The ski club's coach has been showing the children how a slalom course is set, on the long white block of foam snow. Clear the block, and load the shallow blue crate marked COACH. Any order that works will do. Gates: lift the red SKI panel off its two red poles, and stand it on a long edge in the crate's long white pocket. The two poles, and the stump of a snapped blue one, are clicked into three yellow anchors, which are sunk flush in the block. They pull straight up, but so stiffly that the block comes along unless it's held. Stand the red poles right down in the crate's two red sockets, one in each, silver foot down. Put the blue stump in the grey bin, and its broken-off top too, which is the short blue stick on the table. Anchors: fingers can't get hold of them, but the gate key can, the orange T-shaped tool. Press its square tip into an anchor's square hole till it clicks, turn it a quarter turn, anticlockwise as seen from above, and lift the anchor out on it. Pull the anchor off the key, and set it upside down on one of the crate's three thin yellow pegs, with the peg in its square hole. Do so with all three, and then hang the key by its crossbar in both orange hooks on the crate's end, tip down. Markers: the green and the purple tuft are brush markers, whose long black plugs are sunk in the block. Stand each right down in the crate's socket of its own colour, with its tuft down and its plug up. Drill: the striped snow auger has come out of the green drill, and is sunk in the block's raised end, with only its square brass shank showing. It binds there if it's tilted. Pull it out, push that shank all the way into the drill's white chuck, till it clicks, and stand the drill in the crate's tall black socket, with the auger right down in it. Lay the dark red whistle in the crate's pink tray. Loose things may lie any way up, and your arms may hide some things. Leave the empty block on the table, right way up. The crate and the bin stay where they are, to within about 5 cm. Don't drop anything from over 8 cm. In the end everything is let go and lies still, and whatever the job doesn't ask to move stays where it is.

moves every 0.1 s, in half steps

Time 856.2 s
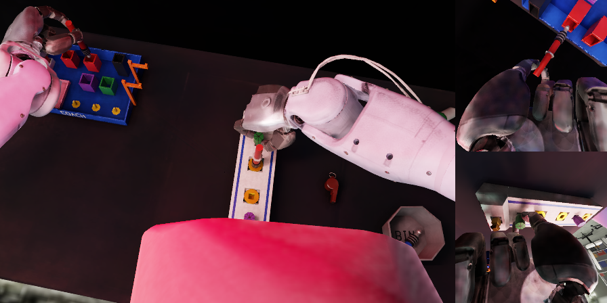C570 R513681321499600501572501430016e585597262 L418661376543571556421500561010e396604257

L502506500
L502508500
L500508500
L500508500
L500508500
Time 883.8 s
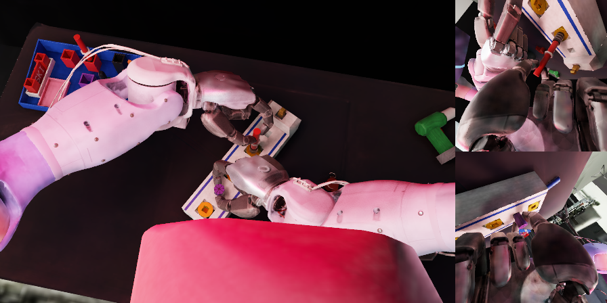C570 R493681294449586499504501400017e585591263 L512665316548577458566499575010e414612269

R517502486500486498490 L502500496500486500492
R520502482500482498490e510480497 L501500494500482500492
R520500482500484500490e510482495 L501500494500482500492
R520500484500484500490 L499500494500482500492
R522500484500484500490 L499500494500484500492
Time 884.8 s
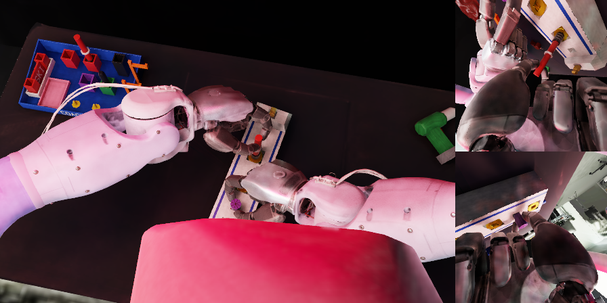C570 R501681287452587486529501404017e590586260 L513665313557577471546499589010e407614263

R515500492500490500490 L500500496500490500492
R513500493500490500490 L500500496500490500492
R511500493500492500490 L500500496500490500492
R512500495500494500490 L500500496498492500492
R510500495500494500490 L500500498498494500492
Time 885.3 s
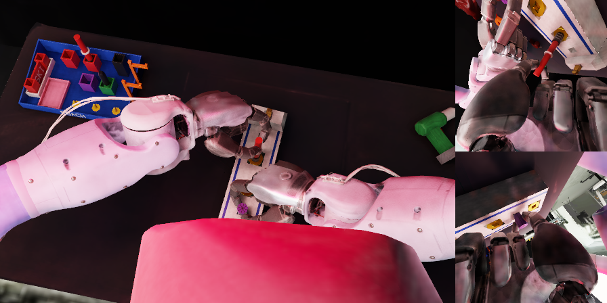C570 R504681285453586483536501407017e592585259 L513665312559577475540499592010e405614261

R508500495500494498490 L500500498500494500492
R508500497500494498490 L500500498500492500492
R508500497500494500490 L500500498500494500492
R508500497500494500490 L500500498500494500492
R508500497 L500500498500494500492
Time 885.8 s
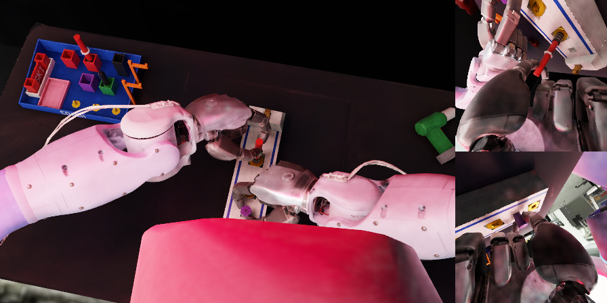C570 R506681284454587480541501409017e593585259 L513665312560577478535499594010e404614260

R508502497500496500490 L500500498500494500492
R508500495500494500490 L500500498
R508500497 L500500496500494500492
R508500497500496500490 L500500498500492500492
R508500495500494500490 L500500498
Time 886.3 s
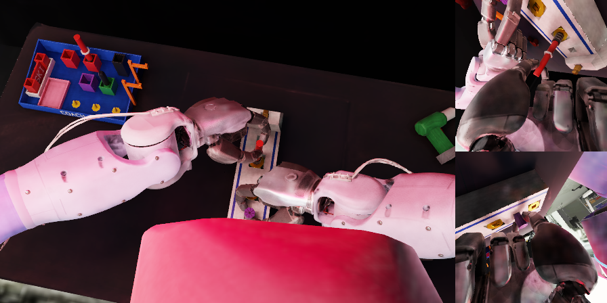C570 R508681283455587478545501411017e593584258 L513665311561577481531499595010e403615259

R506500497 L500500498500496500492
R502500500
R500500502 L498500500
L498500502
hold
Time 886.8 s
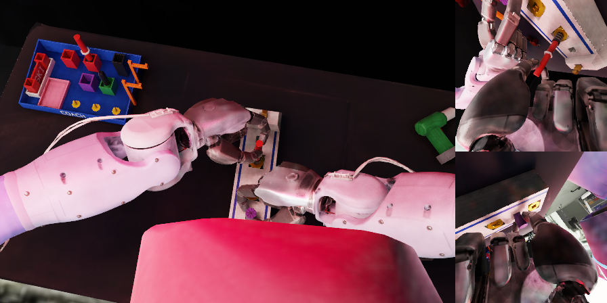C570 R508681283455587478546501411017e594584258 L513665311561577482529499596010e403615259

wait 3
R498502500 L500496500
L500492500
L500488500
L502484500
L502478500
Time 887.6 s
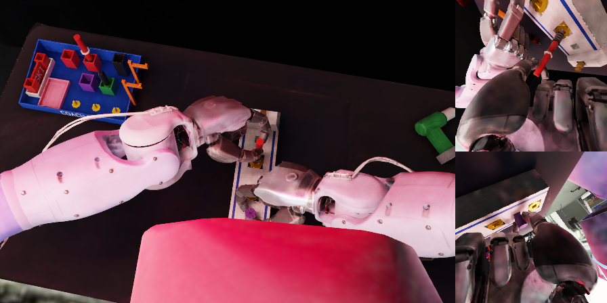C570 R508681283455587478546501411017e593584259 L513662311561577482529499596010e402614259

L500474500
L500472500
L500474500
L500476500
L500482500
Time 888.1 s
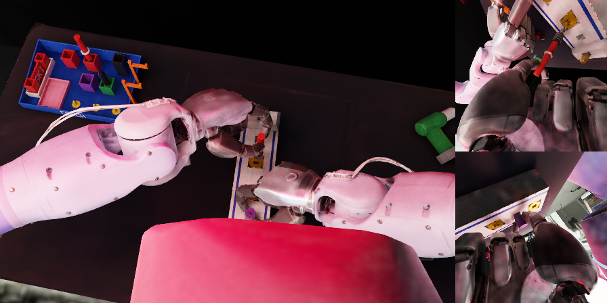C570 R508681283455587478546501411017e593584259 L513656311561577482529499596010e401612259

L499488506
L497488512
L497488512
L497490510
L499492508
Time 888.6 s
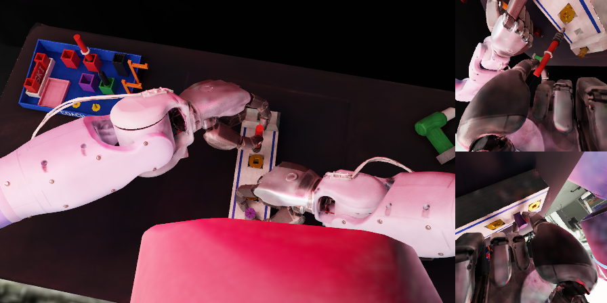C570 R508681283455587478546501411017e593584259 L512653314561577482529499596010e401611260

R502500500 L499492508
L499492508
L501492506
L500494504
L501494506
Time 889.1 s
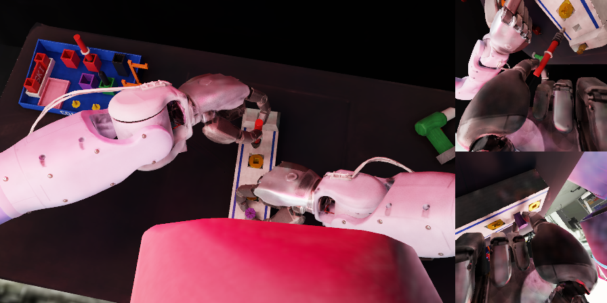C570 R508681283455587478546501411017e593584259 L512651316561577482529499596010e401610260

R500500500 L501494506
L500494504
L498494504
L498494504
L498496504
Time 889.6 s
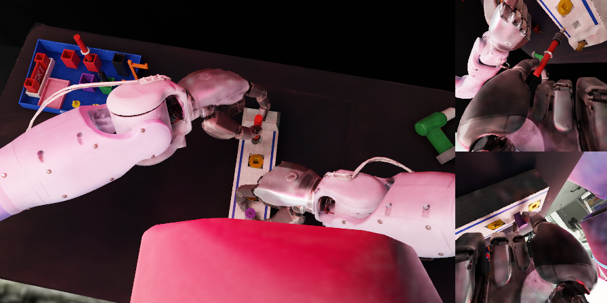C570 R508681283455587478546501411017e593584259 L511650317561577482529499596010e402610261

L501496506
L501494506
R500498500 L500494504
L500494504
L500496502
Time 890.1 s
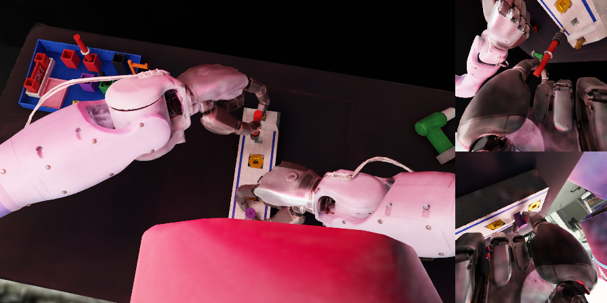C570 R508681283455587478546501411017e593584259 L511649318561577482529499596010e401609261

hold
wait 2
L483502512498496500492e494496497
L432506545494478503492e474484483
L366508583492454505492e450468463
L308504603490436503492e436456447
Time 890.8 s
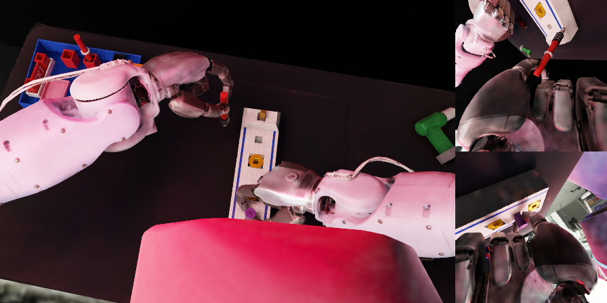C570 R508681283455587478546501411017e593584259 L491650330563577493506504600010e395604256

L267496601490426503492e432450433
L250488585492424503492e438448426
L263480558494430503492e450452429
L304478533496444500492e463460440
L379484515498466500492e480476462
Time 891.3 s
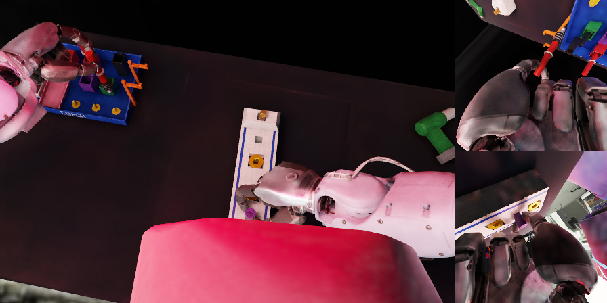C570 R508681283455587478546501411017e593584259 L435646347557579524449510586010e382593240

L452494503500486500492e492490485
L492498501
hold
hold
hold
L495506509500496500492e503502506
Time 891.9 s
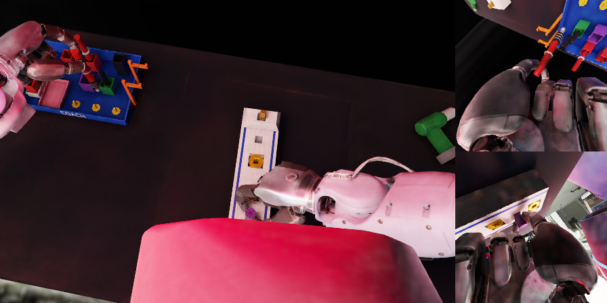C570 R508681283455587478546501411017e593584259 L431646348556578527446510583010e382592239

L479522530500486498492e510510521
L462540556500474498492e520518538
L448554574500466500492e530522553
L438556581502462502492e539520564
L434548581505460506492e545516566
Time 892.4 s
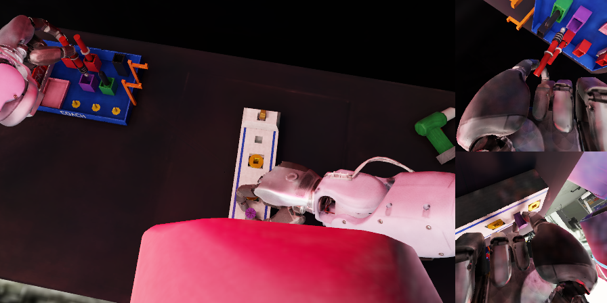C570 R508681283455587478546501411017e593584259 L417658365545578543424509564010e388596250

L434534577507460511492e549514563
L443518566509466511492e546510555
L455504551509474509492e539504542
L473498531507486507492e525502525
L493498511e509500509
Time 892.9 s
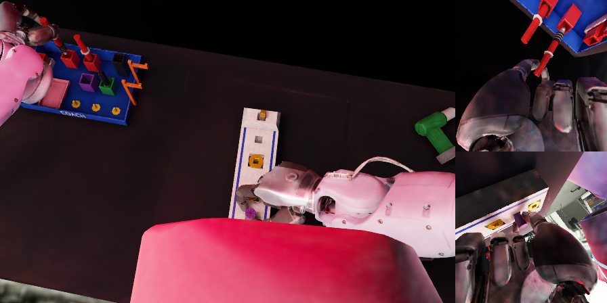C570 R508681283455587478546501411017e593584259 L405661378527578557411499545010e398598261

hold
hold
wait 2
L500502502500498500492
L500506502
L500506500498498500492
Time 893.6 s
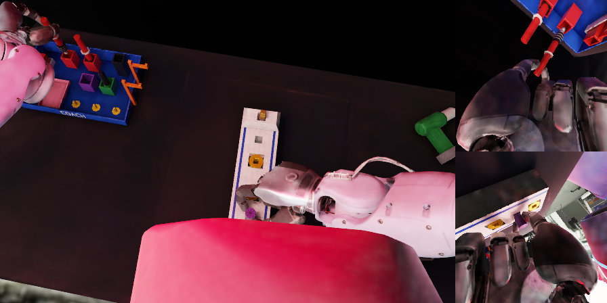C570 R508681283455587478546501411017e593584259 L405662378527578557410499544010e398599262

L500506500
L500508500
L500510500
L500508500
L500508502e507492507
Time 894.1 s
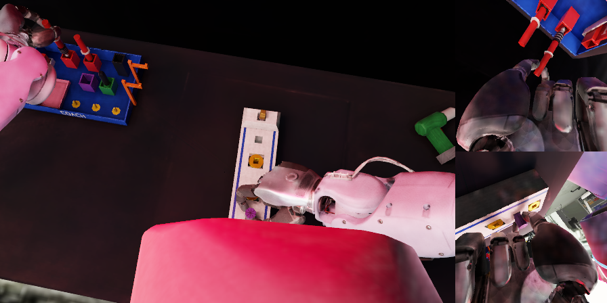C570 R508681283455587478546501411017e593584259 L405664378526578556410499543010e399599262

L500508502e507492509
L502504502
L502506500
L500508500
L500510500
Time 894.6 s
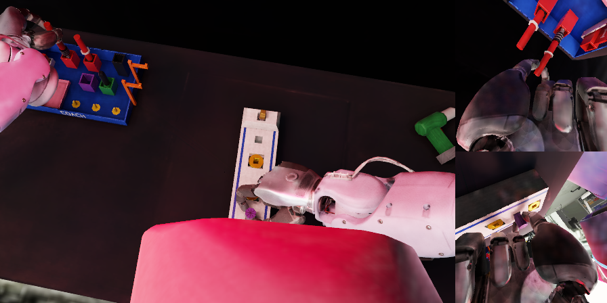C570 R508681283455587478546501411017e593584259 L405666378526578557410499544010e400599263

L500508500
L500508500
L500508500
L502508500e507494507
L500508502e507494509
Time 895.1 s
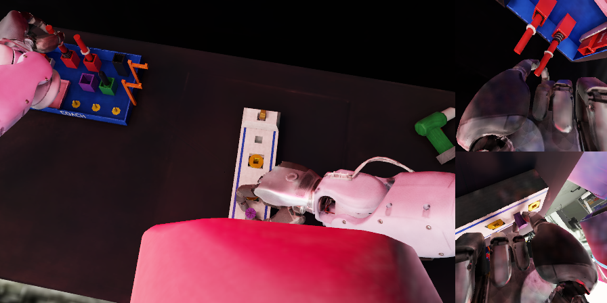C570 R508681283455587478546501411017e593584259 L405668378526578557410499543010e401599264

L500506502
L502504500
hold
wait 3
L500512500
L500522500
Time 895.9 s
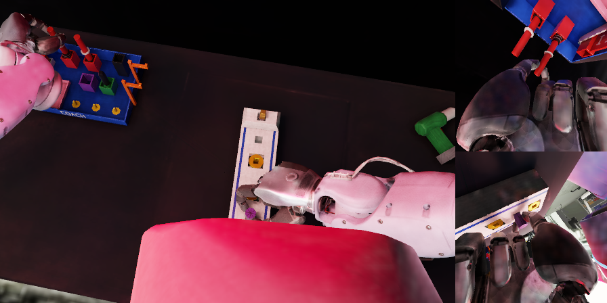C570 R508681283455587478546501411017e593584259 L405670378526578557410499543010e402600265

L500516500
L500508500
L500504500500500500514
L500502500500500500512
L500500502500500500508
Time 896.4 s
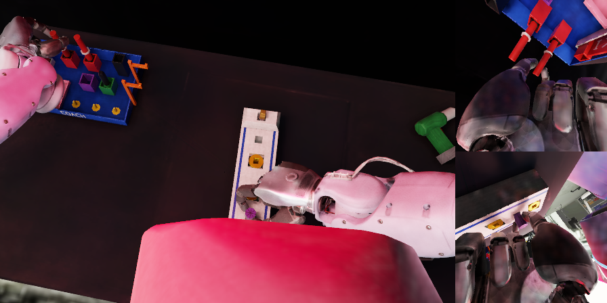C570 R508681283455587478546501411017e593584259 L405672378526578557410499543017e403601265

hold
hold
hold
L500472500
L500444500
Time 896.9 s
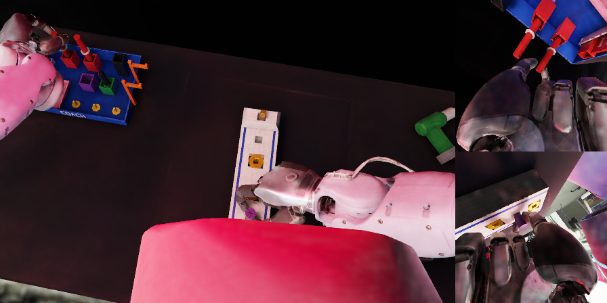C570 R508681283455587478546501411017e593584259 L406668378527578556410499544017e401599265

L494442501
L498454500
L528450479500500500516
L558444460500500500516
L536464476502498500508e487462491
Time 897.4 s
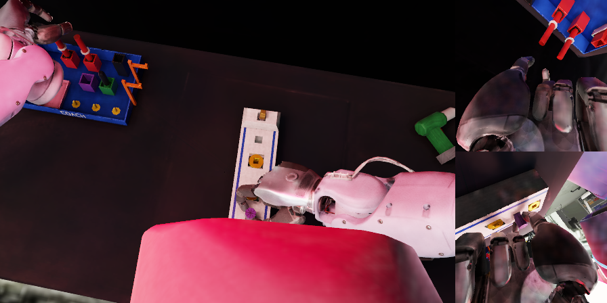C570 R508681283455587478546501411017e593584259 L412655374527578556410499544031e395590261

L504490496e502478504
hold
hold
hold
R500480500
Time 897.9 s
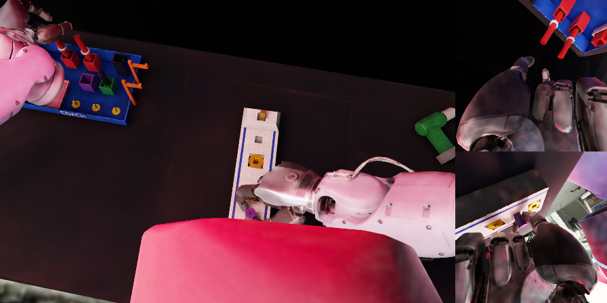C570 R508681283455587478546501411017e594583258 L413654373526578557410499543031e396588261

R500460500
R500436502
R500418502
R500450502
R502490502
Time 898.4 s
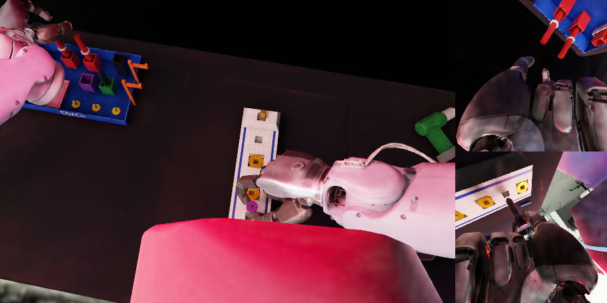C570 R508667283455587478546501411017e598574254 L413654373526578557410499543031e396588261

hold
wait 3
R488480505499504512490e510506495
R465428528502514540490e530520481
R460370557509526567490e550534462
R484338574518532576490e557540450
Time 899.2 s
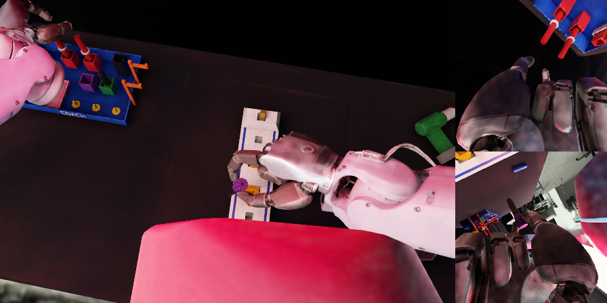C570 R502647291425566490530520407017e604579249 L413654373526578557410499543032e396588261

R516348573521532568490e551536450
R527400549517522542490e532522464
R514464519508508515490e513508487
R502494504
hold
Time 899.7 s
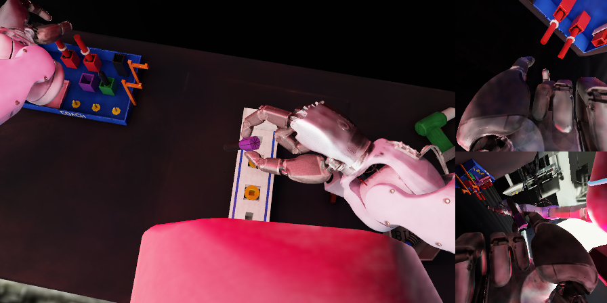C570 R505630300411544505511534407017e610583243 L413654373526578557410499543032e395588261

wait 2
L509508493497502494500e498502498
L533532474490508481500e491512489
L563552451480514462500e481526476
L589552432476518444500e474532465
L604530420480522430500e469532455
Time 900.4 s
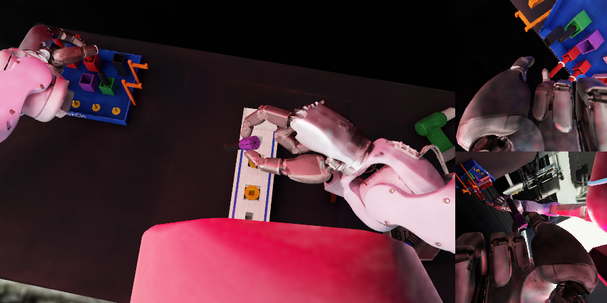C570 R505630300411544505511534407017e610583243 L429663362559570542422535551032e391593255

L606492416485524421500e466528445
L594450422493522418500e466520441
L575414432502518421500e468512443
L550394442506514429500e472504447
L529392455508510439500e479496454
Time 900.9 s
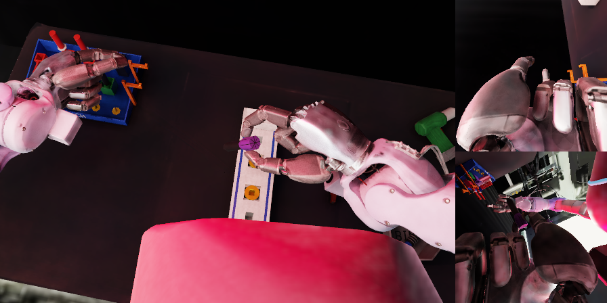C570 R505630300411544505511534407017e610583243 L450643344596511526474575561032e383597241

L514410466509506453500e484494467
L506446481507504473500e492496481
L501482492501502492500e497498492
L500496498
hold
